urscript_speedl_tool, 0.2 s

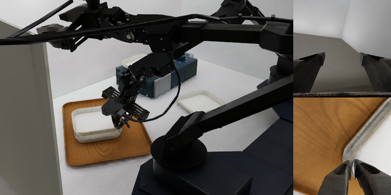R -88 552 839, -31 93 18, -81 -36 46, 3. L -206 190 695, -88 8 47, -45 19 -87, 68. Camera 604, 0 48 88, 100 0 0

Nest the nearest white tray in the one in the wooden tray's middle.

speedl(in_tool([0.002, 0.002, 0.001, 0.00, 0.00, 0.00]), a=5) # right
rq_move(255) # right
speedl(in_tool([0.000, 0.000, 0.000, 0.00, 0.00, 0.00]), a=5) # left
rq_move(0) # left
